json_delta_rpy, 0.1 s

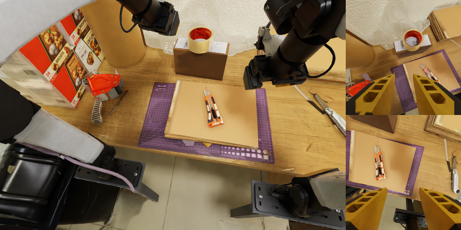R 256 -153 202, 24 5 -97, 23 -97 0, 62. L 356 125 290, 57 -18 -80, -30 -95 0, 34. Camera -88 -7 581, 49 17 -85, 18 -98 -9

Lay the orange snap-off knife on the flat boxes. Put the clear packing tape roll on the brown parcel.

{"done": true}
